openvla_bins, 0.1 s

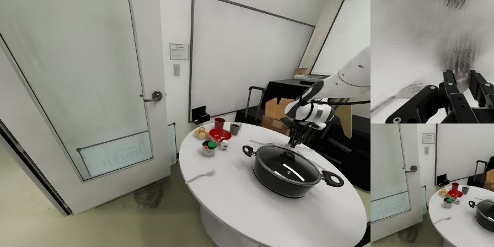R 727 143 831, -1 88 47, 27 -45 85, 24. Camera 537, 1 -88 -47

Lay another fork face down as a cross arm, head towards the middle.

128 129 128 128 128 128 0
